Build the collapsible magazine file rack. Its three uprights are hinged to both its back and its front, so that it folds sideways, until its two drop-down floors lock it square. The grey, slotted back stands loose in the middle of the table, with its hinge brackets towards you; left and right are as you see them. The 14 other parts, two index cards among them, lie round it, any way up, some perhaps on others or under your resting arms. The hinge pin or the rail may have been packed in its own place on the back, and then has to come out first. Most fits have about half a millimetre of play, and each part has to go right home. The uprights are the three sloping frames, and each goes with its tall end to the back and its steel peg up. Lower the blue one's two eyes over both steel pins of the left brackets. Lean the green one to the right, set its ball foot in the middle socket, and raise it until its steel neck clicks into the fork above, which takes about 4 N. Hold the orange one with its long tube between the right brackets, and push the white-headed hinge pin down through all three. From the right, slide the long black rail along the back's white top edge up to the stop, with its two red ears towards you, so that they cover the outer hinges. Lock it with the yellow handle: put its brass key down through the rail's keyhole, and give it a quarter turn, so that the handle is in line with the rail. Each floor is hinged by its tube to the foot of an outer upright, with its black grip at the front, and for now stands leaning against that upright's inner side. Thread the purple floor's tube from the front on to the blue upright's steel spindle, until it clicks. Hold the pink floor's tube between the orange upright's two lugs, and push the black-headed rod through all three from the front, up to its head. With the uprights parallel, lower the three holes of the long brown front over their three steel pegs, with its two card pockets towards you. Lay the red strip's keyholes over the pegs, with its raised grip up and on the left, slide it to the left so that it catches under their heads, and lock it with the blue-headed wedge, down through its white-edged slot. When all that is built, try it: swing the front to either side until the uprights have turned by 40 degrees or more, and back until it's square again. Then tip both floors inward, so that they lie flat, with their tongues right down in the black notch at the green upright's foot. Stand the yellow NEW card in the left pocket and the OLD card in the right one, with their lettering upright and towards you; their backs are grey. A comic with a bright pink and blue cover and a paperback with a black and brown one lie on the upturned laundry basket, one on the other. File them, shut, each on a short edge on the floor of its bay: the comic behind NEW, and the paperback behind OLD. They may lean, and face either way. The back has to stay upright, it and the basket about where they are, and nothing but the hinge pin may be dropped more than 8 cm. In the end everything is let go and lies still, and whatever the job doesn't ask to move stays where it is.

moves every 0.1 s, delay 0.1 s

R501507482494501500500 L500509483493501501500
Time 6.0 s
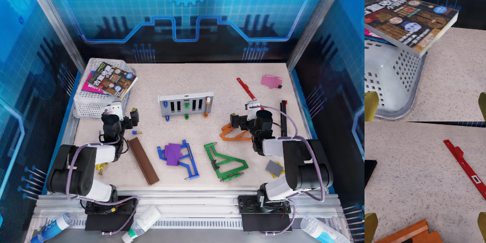C560 R567720385487546588599500515093 L430714386495534594599492508094

R502515465489502499500 L501519466486502502500
R506502442483503499500 L504507440478506503500
R508484430481504499500 L508491424473509503500
R513461426479505499500 L515467421466514504500
R517458422472505499500 L519460422456517506500
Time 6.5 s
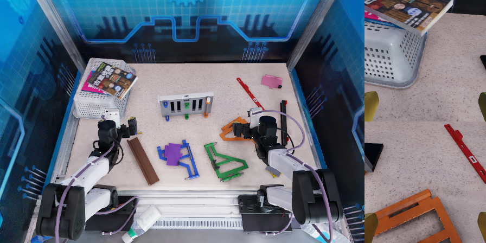C560 R568712368488554583599501514093 L431706368500545589600494504094

R522455429464506498500 L522444436449519508500
R525451432460507498500 L524426441447521509500
R528444439461508498500 L522420453451519508500
R527440444463507499500 L520423463456517507500
R524448455467506500500 L514450469463513507500
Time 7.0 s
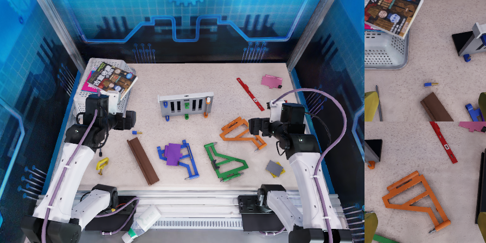C560 R580677353499577564600500501093 L440668363511577562599498485094

R520454464472505501500 L508480469469510506500
R511472470477503502500 L501504466476506505500
R506480473483502502500 L499506472484504503500
R500490475488500502500 L500505480490503502500
R499496480492500501500 L501502487494503501500
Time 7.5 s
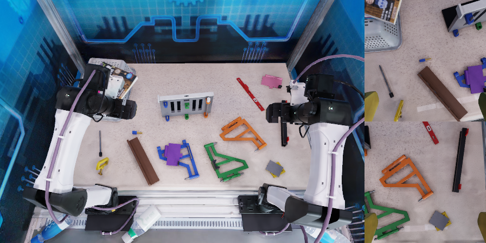C560 R585664350502588548600500495093 L441666357510589544598499481094

R498500485494499501500 L502499492497503501500
R499500489496500501500 L502498495498503500500
R499498492 L502497495498503500500
R499497493 L502497495
R499497494 L501497496
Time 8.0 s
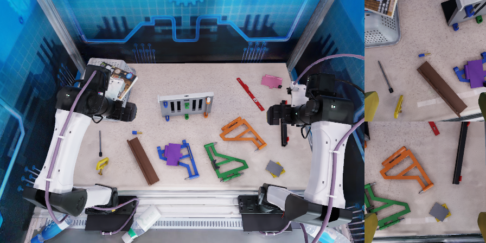C560 R585665348502590544600500496093 L441667356510590542598498480094

R500497494 L501497496
R500497494 L501497496
R500497494 L501497496
R500497494 L501497496
R499497494 L501497497
R499497495 L501498497
R500497496 L501499497
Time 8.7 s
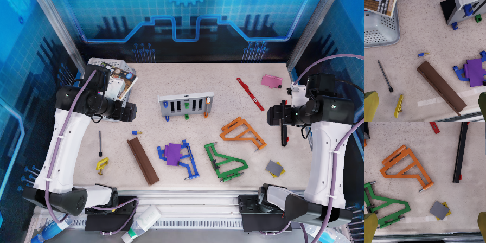C560 R585665347502590543600500496093 L441666355510590542598498479094

R500498497 L501499497
R500498498 L501499497
R499498498 L501499498
R500498498 L501499498
R500498498
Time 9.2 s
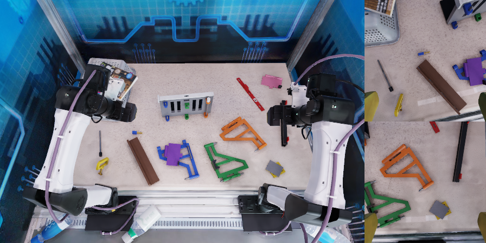C560 R585665347502590543600500495093 L441666355510591541598498479094

R500498498
R499498498
R499498498
R499498498
R499498498
R499498498
R492505497499504501460
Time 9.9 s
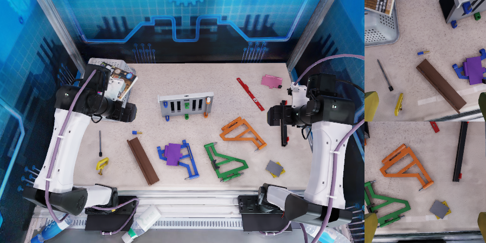C560 R585665347502590543600501495084 L441666355511591541598498478094

R484512497497509502460
R465524496494509503464
R452533495491510504484
R443538494491510504492
R439539496492511504500
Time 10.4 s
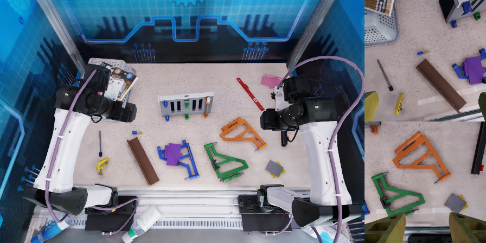C560 R568673344496594533600505497039 L441666355511591541598498478094

R433543497492511504500
R427545497492510504500
R423546497492510503500
R421544495493510504500
R420544495494510504500
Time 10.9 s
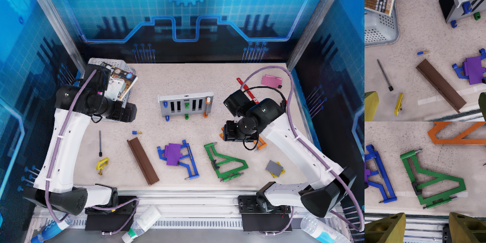C560 R537689339492598517600509498039 L441666355511591541598498478094

R419545493494509504500
R419547491494509503500
R418547489494508504500
R422545490495507504500
R426544491496505504500
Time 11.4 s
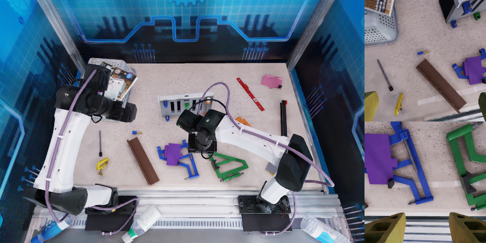C560 R506708334494600507600507494039 L441666355511591541598498478094

R445544493497504502500
R461544494498503500500
R480536497
R490529499500502500500
R495519499
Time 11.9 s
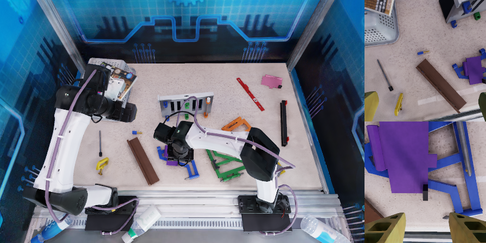C560 R491722333492600505599509492039 L441666355511591541598498478094

R500516496
R503515495499501497500
R505515494498501496500
R506515493498501496500
R506515493498501496500
R506514493498501496500
R507514493498501496500
R507514493498501496500
R507514493498501496500
R506514493498501496500
R506514494498501496500
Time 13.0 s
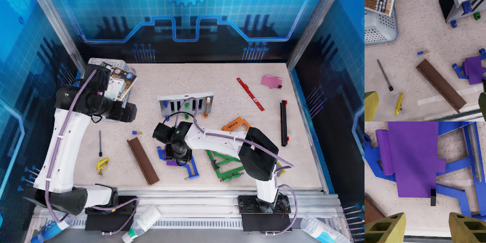C560 R490723334491599506599510492039 L441666355511591541598498478094

R505512494498501496500
R504510495499500497500
R504509495499500497500
R504509495499500497500
R504509495499500497500
R504509495499500497500
R504509495499500497500
R503508495
R502506497
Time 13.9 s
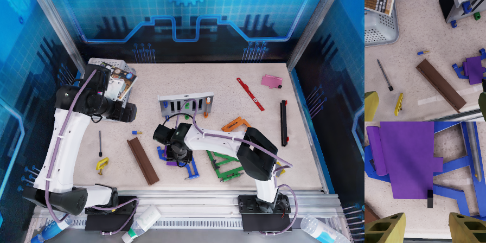C560 R491726332493600504599507492039 L441666355511591541598498478094

R501502499
hold
hold
R500507500
R500513499501501499500
R499520499
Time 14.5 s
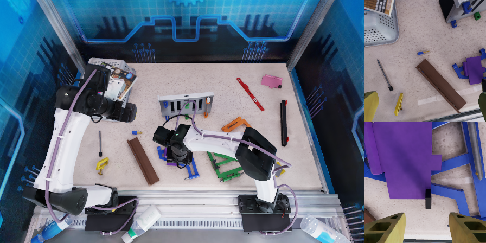C560 R492727332494600504599507491039 L441666355511591541598498478094

R498523500
R497521502
R497518504
R496510504
R497504504
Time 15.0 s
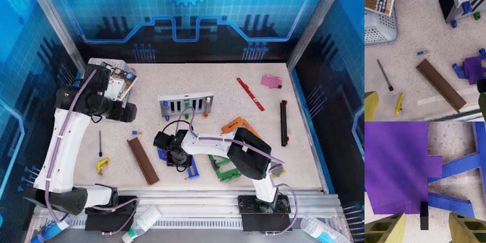C560 R492736331495600503599505491039 L441666355511591541598498478094

R498501504
R499500503
R500500502
R501500502
R501500502
R501500502
R501500502
R501500502
R501500502
R501500502
R501500502
R501500502
hold
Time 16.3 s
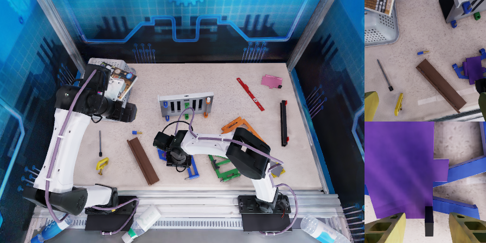C560 R491736332494600504599506491039 L441666355511591541598498478094

hold
hold
hold
hold
R500500500500500500461
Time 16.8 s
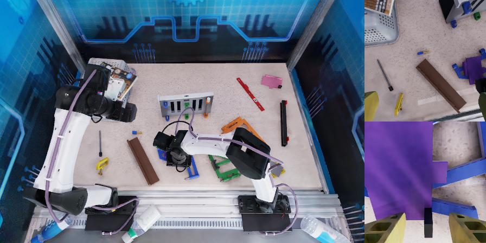C560 R491736332495600505599506491028 L441666355511591541598498478094

R500500500500500500461
R500500500500500500483
R500500500500500500494
R500500500500500500494
R500500500500500500494
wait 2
R503488498500500498494
R506475497499500497494
R511464498498501495494
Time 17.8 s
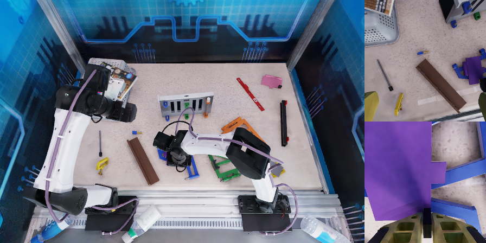C560 R492735332496600505599504491006 L441666355511591541598498478094

R514453499498501493494
R530446510496505487494
R549442519494508480494
R569448531492511476494
R585458538491513474494
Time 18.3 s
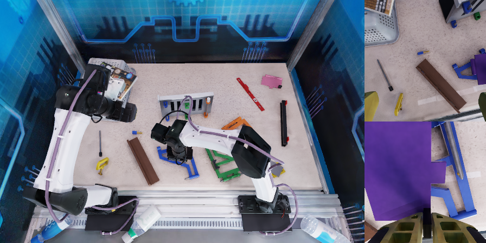C560 R497720338507600501598493484007 L441666355511591541598498478094

R595474537490510475494
R595483534489506478494
R588488538491499486494
R581490543494495493494
R575494549496488500494
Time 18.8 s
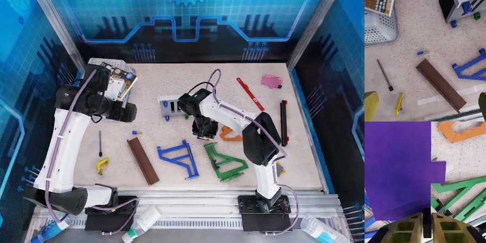C560 R532715360526596491591473470007 L441666355511591541598498478094

R570496552497483505494
R562498558500477511494
R555500563502473516494
R550503569505469519494
R545506573507466522494
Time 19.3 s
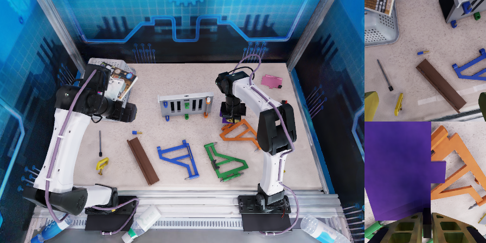C560 R560718383515599495598484488007 L441666355511591541598498478094

R543513568507466522494
R541517563508468522494
R531523545505474517494
R521527529502480513494
R506522515501486509494
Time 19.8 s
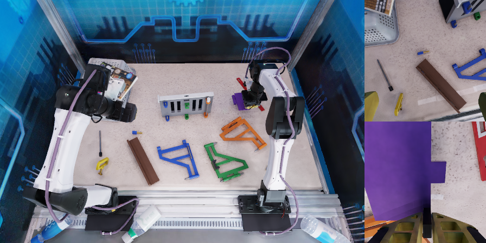C560 R580729400501600497599500512007 L441666355511591541598498478094

R496517510502491508494
R492505509504495507494
R493500507504497506494
R493499504502497506494
R494498503502498506494
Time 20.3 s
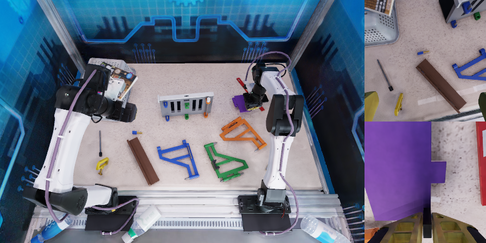C560 R580733401499600499599501516007 L441666355511591541598498478094

R494497502502498506494
R494497502501498506494
R494497501501498505494
R494496502501498505494
R494496502501498505494
R494496502501498505494
R494496502501498505494
R494496502501498505494
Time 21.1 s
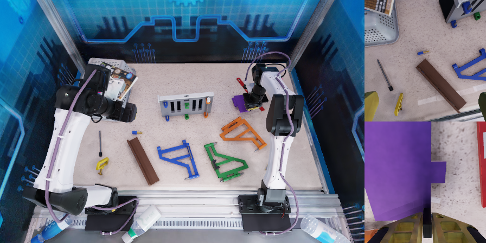C560 R579733402499600499599501516007 L441666355511591541598498478094

R495496502501498505494
R496496502501499504494
R498497501
R499497501
R499496501
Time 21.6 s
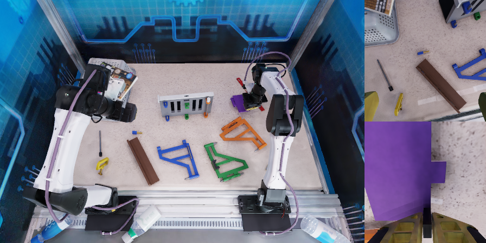C560 R578733402495600499598505518007 L441666355511591541598498478094

R499497501
R499496502
R500497501
R500497502
R500496501
R499496501
R499497501
R499497501
R500499502
R500502502
R500503502
R500506502502500501494
R499509501
R499509500
R499508501
R500508503
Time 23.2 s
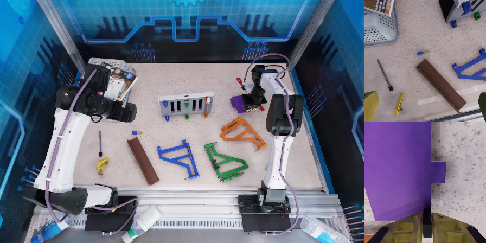C560 R578735402495600500598505518007 L441666355511591541598498478094

R500508502
R500511500501500502494
R500513499
R499511499
R500507501
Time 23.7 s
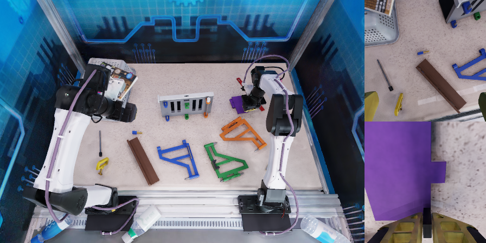C560 R577737402494600501598506519007 L441666355511591541598498478094

R501505501
R501505500
R501505499
R501505499
R501505499
R501505499
R501505499
R501505499
R501505498
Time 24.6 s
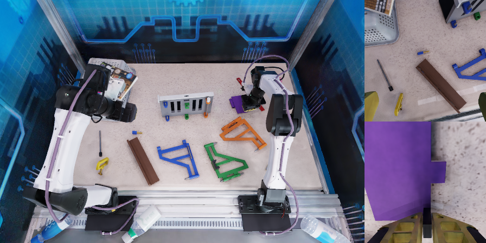C560 R577738403493600502598506519007 L441666355511591541598498478094

R501504498
R502503499
R502503499
R501501499
R500499500
R500500500500500500524
R500500500500500500524
R500500500500500500518
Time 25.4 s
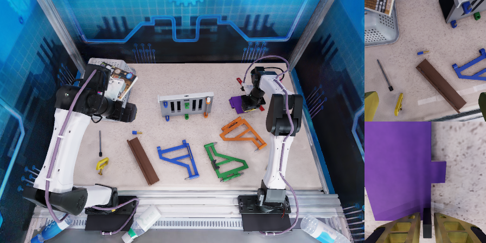C560 R577738402493600502598506519029 L441666355511591541598498478094

hold
R501487497499500500500
R502475494498499500500
R498466493499496502500
R494458495501493504500
R479453486508482507500
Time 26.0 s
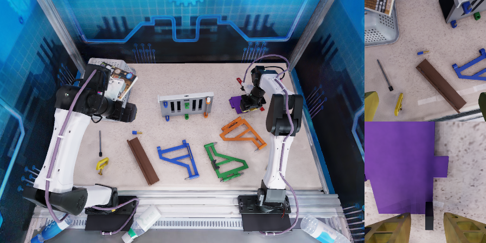C560 R576736401492600500597508522029 L441666355511591541598498478094

R466446477514473510500
R451447461519464513505
R439451459524458515505
R428467454525454517500
R423481453524453518500
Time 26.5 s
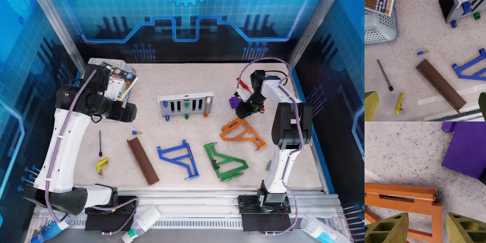C560 R562725383476597505579517558034 L441666355511591541598498478094

R420490456521454517500
R417492461520456515500
R411487472519458514500
R408482479519460513500
R406478482518461512500
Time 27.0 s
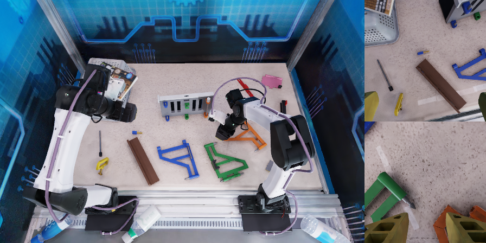C560 R530727363459591498531516594034 L441666355511591541598498478094

R406479481516462512500
R407483484515464511500
R409490486513466511500
R426500488510474508500
R440507490507481507500
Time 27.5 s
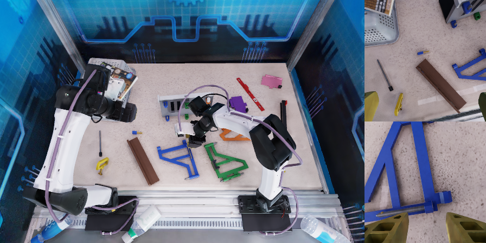C560 R497727353454588489483503599034 L441666355511591541598498478094

R461509495504490505500
R473509499503495504500
R481500503503498505500
R484493504503499505500
R486489504503499505500
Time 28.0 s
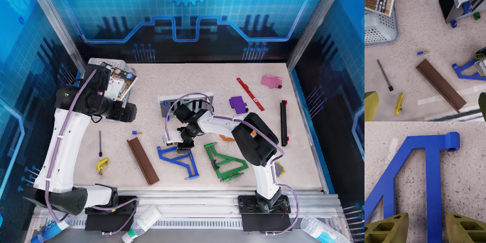C560 R490734351455588486475503597034 L441666355511591541598498478094

R488489503502499504500
R488489502502499504500
R488489502502499504500
R488489502502499504500
R488489502502499504500
R488489502502499504500
R489490502502500504500
R492493501501500503500
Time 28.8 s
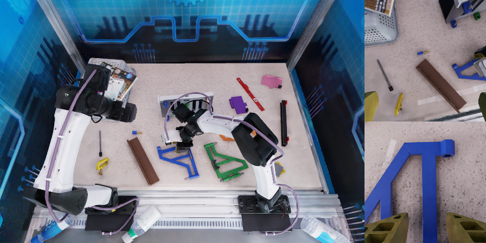C560 R488732351453587487474500597034 L441666355511591541598498478094

R496495501
R498496501
R498496501
R498496501
R498496501
R498496501
R498496501
R498496501
R499497501
R499497501
R500498501
R500498501
R500498501
R500498501
R496503499
R492508498
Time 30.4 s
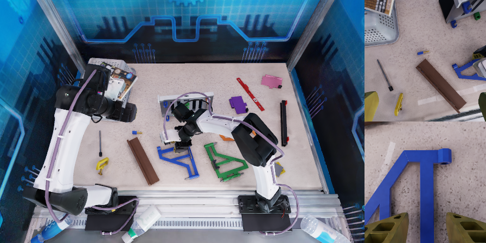C560 R487732351452587487474500597034 L441666355511591541598498478094

R489514497501500501500
R488521496
R490523496
R492523497
R497517498
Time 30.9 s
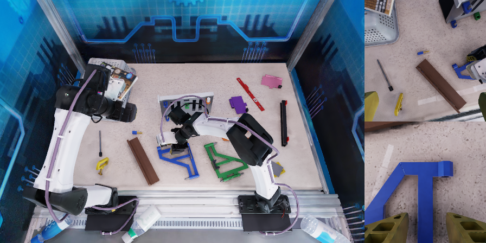C560 R482736350450586488473498596034 L441666355511591541598498478094

R500512499
R503509499
R504509499
R504509498
R505509498
